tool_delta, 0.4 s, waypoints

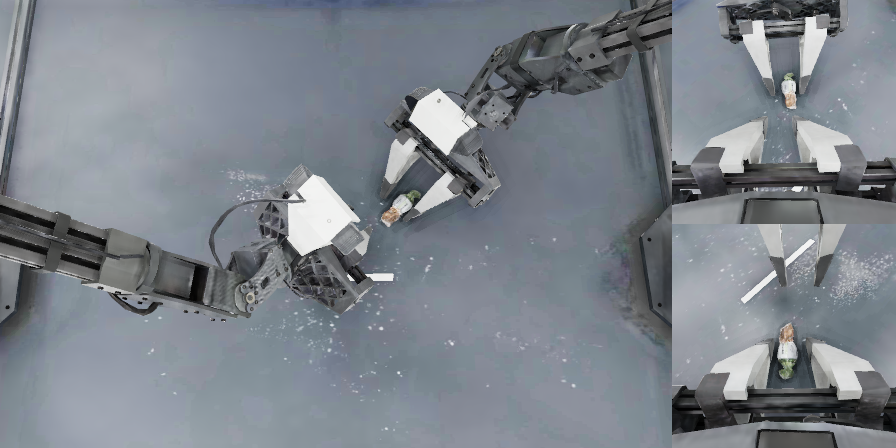R 80 771 271, -59 60 -55, -68 1 73, 36. L 10 739 223, 59 61 53, 65 3 -76, 28. Camera 788, -1 96 29, 100 1 0

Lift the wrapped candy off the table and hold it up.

R498498501500501500501 L513505494498503499499
